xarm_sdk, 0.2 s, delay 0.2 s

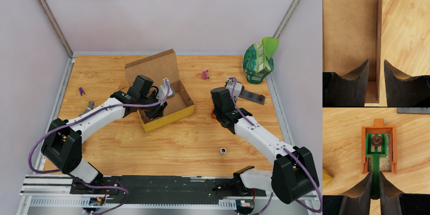R 324 -247 121, 75 -26 -61, -34 -94 -1, 13. L 287 31 133, 27 -65 -71, -90 -42 5, 23. Camera -162 10 956, 50 2 -87, 1 -100 -1
right.set_servo_cartesian([324.3, -247.0, 120.7, -179.2, -52.5, -20.5])
right.set_gripper_position(123)
left.set_servo_cartesian([287.3, 31.0, 132.8, 176.0, -44.7, -62.2])
left.set_gripper_position(223)

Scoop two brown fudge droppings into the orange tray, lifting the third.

right.set_servo_cartesian([325.3, -251.1, 110.9, -179.6, -34.6, -18.7])
right.set_gripper_position(0)
left.set_gripper_position(232)
